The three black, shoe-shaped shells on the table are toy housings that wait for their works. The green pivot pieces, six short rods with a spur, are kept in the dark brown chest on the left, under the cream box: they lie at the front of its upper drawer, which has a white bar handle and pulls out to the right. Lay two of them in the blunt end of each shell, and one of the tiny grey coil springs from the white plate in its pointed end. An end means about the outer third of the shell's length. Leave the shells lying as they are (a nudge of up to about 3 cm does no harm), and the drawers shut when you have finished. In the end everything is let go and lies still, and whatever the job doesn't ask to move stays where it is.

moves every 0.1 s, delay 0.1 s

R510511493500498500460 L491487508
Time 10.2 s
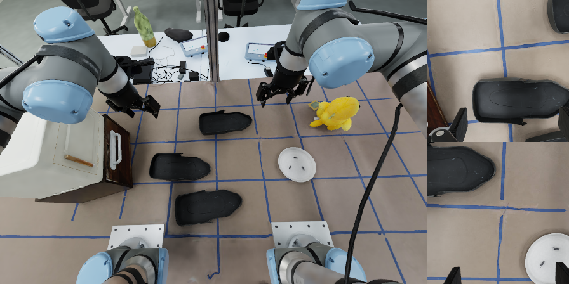C565 R550617339503600499600497508088 L432615330502600507600499493088

R520522486500497500460 L483474516
R536539475500494501460 L468454529501500500500
R549552467500492501490 L457439539502499500500
R558563460500490502460 L445429547506497501500
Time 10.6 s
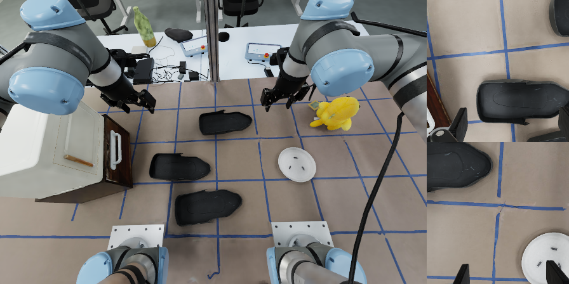C565 R556624335503600499599497512060 L427608334502600508600499493088

R564570456501489502463 L438425551510495501500
R566573453501489502476 L430426554518491502500
R568575452501488501476 L424428556524488503500
R568576451501488501488 L420435556532484504500
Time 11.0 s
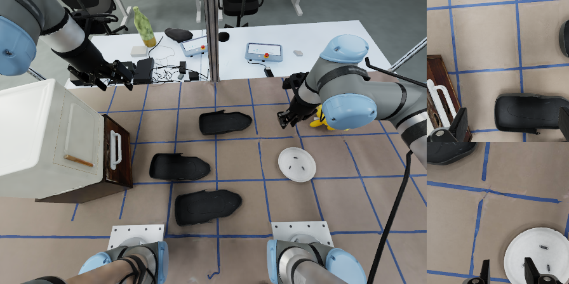C565 R572641325502600499598498521025 L412591347500598518600500498088

R568576451500488501500 L417440556539482505500
R568577451500489501500 L421448550541481505500
R567577451500489502500 L425456545541481505500
R564580453500491501500 L440466534534484504500
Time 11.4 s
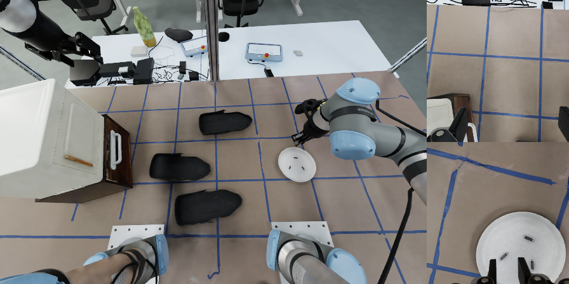C565 R588659313501600499595499530024 L393577361492588547599502513088

R562582455501493501500 L454474525527487503500
R551580462501495501500 L470483515518491502500
R542577469 L483490508511495501500
R528564478 L491494504506497501500
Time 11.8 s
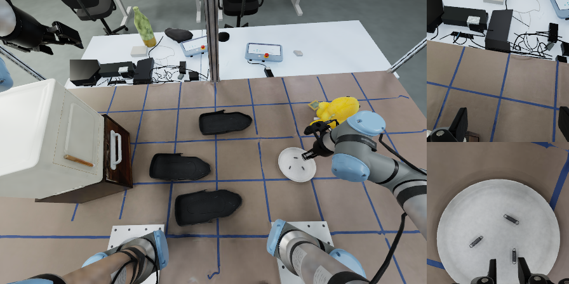C565 R604681302500600500593500536024 L382571367484575564597500524088

R517551486 L495497502
R509534492 L498498501
R504521496
R502511498
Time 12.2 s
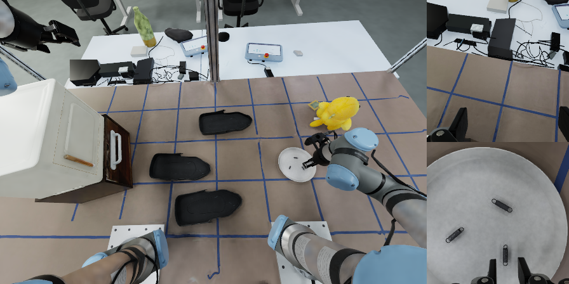C565 R607691300500600500593500536024 L381571367483574565597500525088

R501505499
R500502499
hold
hold
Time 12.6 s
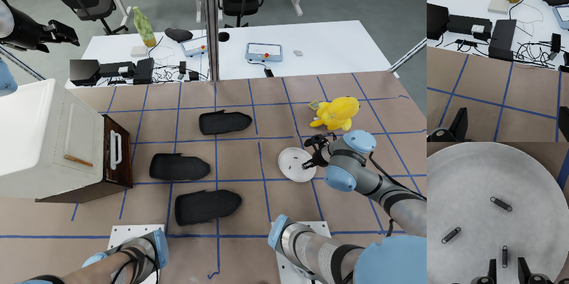C565 R607692300500600500593500536024 L381571367483574565597500525088

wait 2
R500507501500502500500
R501513501500504500500
R501517501500504500500
R501519500500504500500
R500518500
R500516500
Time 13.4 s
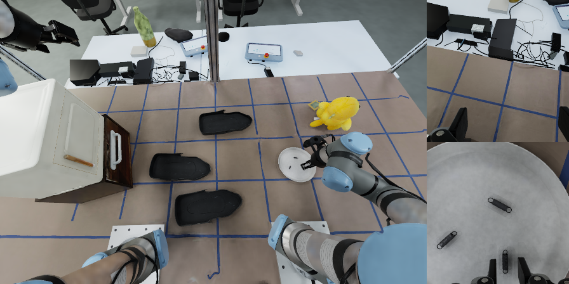C565 R607696300500600500594500533024 L381571367483574565597500525088

R500512500
R500508500
R500504500
R500502500
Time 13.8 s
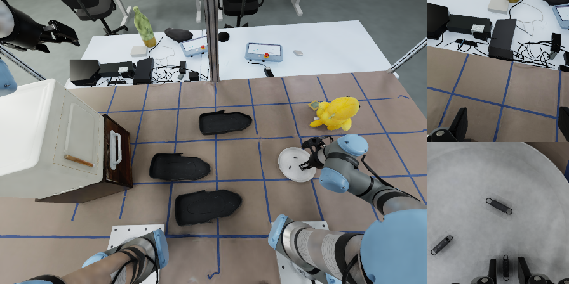C565 R607698300500600500595500532024 L381571367483574565597500525088

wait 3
R500501500
R500502500
hold
hold
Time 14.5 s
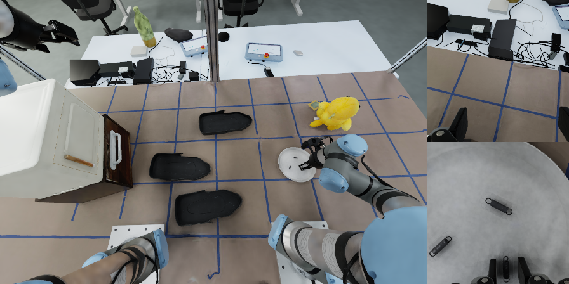C565 R607699300500600500595500532024 L381571367483574565597500525088

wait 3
R499499499
R499497499
R499497499
R499497499
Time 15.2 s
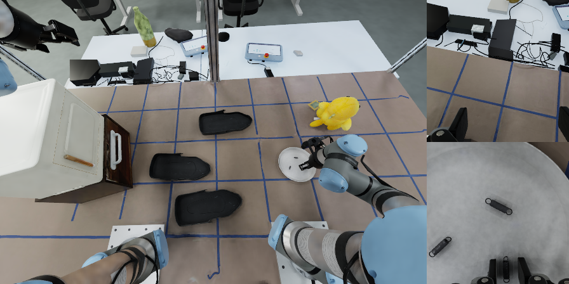C565 R607699300500600500595500532024 L381571367483574565597500525088

R500497500500500500476
R500498501500500500476
R501498501500500499476
R501499501
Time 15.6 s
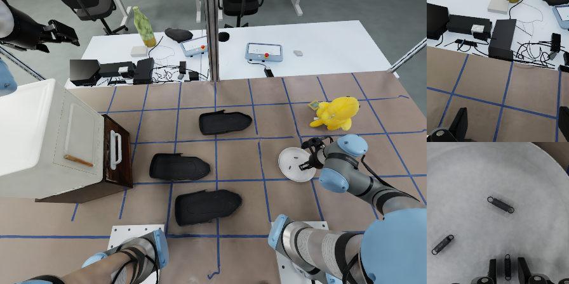C565 R607698299499600500595500532011 L381571367483574565597500525088

R501499501500500499489
hold
hold
hold
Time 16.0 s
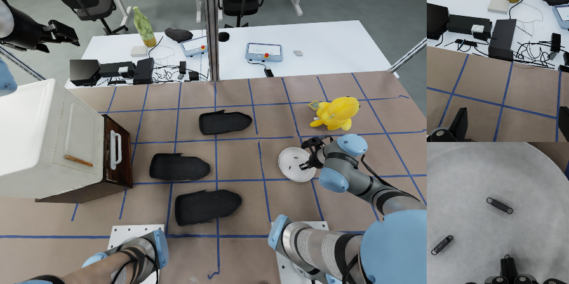C565 R607698300501600500595499532003 L381571367483574565597500525088

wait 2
R499485500
R499468500
R491448508
R483433515
R465433532500502501497
R450436546500504501497
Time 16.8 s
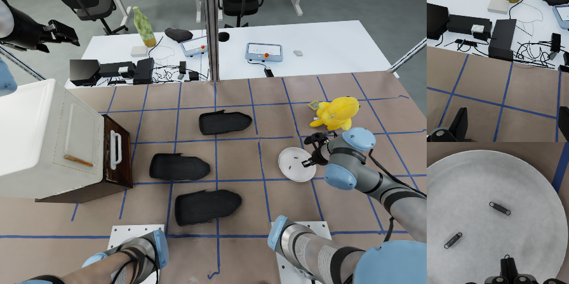C565 R604683304500600500595500532003 L381571367483574565597500525088

R435454560500508501497
R425470569500511500497
R419484575500513500497
R415493578500515500497
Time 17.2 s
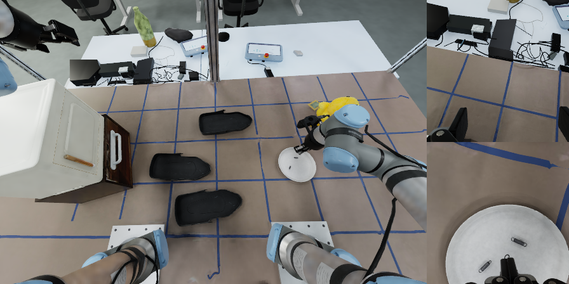C565 R590675318500600500597500525003 L381571367483574565597500525088

R414497580500515500497
R413500580499516500497
R412501581499516500497
R412501580499516500497
